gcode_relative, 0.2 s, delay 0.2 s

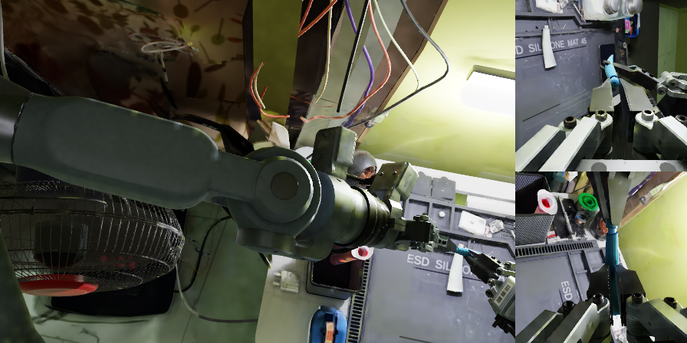R 328 -179 190, 55 58 -60, 82 -26 51, 5. L 322 -143 222, 14 -77 -62, -6 -63 77, 8. Camera 102 56 974, 33 8 -94, 24 -97 0

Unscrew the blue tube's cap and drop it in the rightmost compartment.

T1 G91 G1 X12.6 Y-1.5 Z-31.5 A-0.4 B7.7 C-11.1 S0.0
T2 G91 G1 X16.1 Y3.1 Z-32.8 A8.8 B-3.3 C-7.0 S0.0
